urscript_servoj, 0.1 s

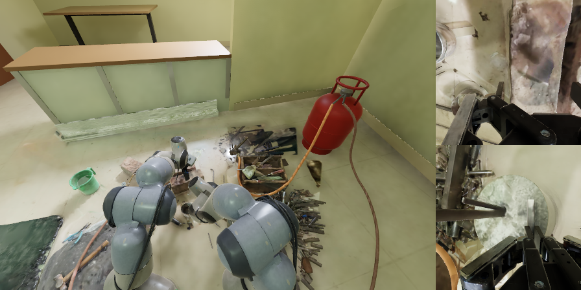R joints 3 -4 23 -149 -25 118 28, 324 -153 110, -19 -53 -83, -29 84 -46, 9. L joints -19 21 11 -111 -5 132 64, 614 115 135, 1 2 -100, 94 34 2, 88. Camera -85 -66 1115, 70 -4 -71, -7 -100 -1
servoj([0.0487, -0.0647, 0.3983, -2.5999, -0.4398, 2.0643, 0.4960]) # right
rq_move(228) # right
servoj([-0.3381, 0.3614, 0.1955, -1.9309, -0.0794, 2.2977, 1.1209]) # left
rq_move(1) # left

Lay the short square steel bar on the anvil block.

servoj([0.0506, -0.0574, 0.4054, -2.5822, -0.4424, 2.0507, 0.5056]) # right
rq_move(255) # right
servoj([-0.3249, 0.3895, 0.1846, -1.9030, -0.1022, 2.2872, 1.1535]) # left
